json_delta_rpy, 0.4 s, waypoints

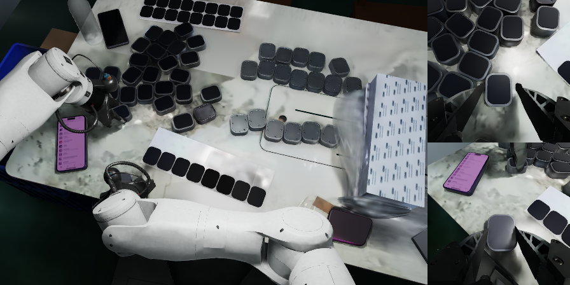R 317 231 22, 48 34 -81, 58 -81 0, 49. L 522 302 24, 22 -28 -94, -79 -61 0, 66. Camera 111 -39 835, 41 7 -91, 16 -99 0

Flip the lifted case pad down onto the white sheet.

{"right": {"position": {"x": -1.4, "y": -0.3, "z": -4.5}, "rotation": {"roll": 0.1, "pitch": 0.1, "yaw": 0.0}, "grip": 0.46}, "left": {"position": {"x": -0.7, "y": 0.0, "z": -5.7}, "grip": 0.79}}
